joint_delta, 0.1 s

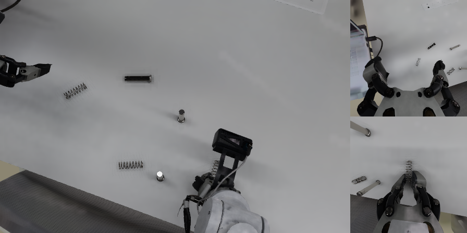R joints -85 -85 63 -104 -82 28 71, 371 -62 14, 42 18 -89, 3 -98 -18, 15. L joints 88 -74 -111 -116 57 -26 -65, 455 345 202, 77 -22 -60, -28 -96 0, 120. Camera 237 -25 926, 25 9 -96, 34 -94 0

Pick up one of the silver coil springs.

R501506496480496497514485 L506499502502485482507492
